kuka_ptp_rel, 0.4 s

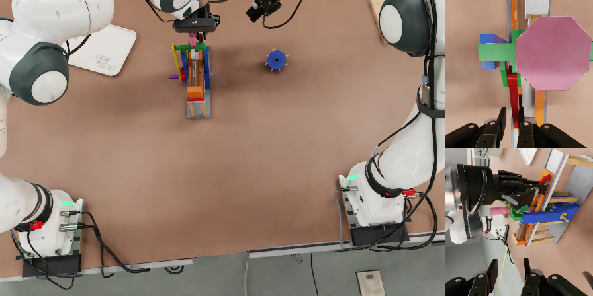R joints 28 23 -18 -102 63 87 -40, 482 -171 298, -47 76 -45, 22 -39 -89, 37. L joints -41 41 -6 -76 6 119 136, 525 -10 171, 3 -2 -100, 8 100 -2, 19. Camera -210 -24 1088, 33 -2 -94, -9 -100 -1

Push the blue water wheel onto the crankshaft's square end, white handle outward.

R: PTP_REL {A1 2.59, A2 -13.53, A3 -1.22, A4 -12.50, A5 -6.40, A6 7.75, A7 9.91}
R: GRIP(59.5)
L: PTP_REL {A1 -1.81, A2 -2.67, A3 0.87, A4 0.41, A5 2.53, A6 -2.54, A7 -0.93}
